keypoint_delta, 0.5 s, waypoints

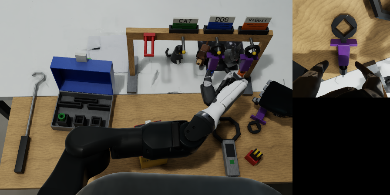R 353 839 385, 20 94 29, -85 1 53, 49, tips 7 97 160, 5 164 175, 0 109 113, -18 110 112, -34 114 112. L 188 705 430, -16 25 95, 99 3 16, 39, tips 15 88 167, 17 149 174, 13 100 115, 31 105 113, 47 106 109. Camera 872, 0 89 45, 100 0 0

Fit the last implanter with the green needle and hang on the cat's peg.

R501523507496500504503499499 L500500500507500501493500499t500500500i500500500
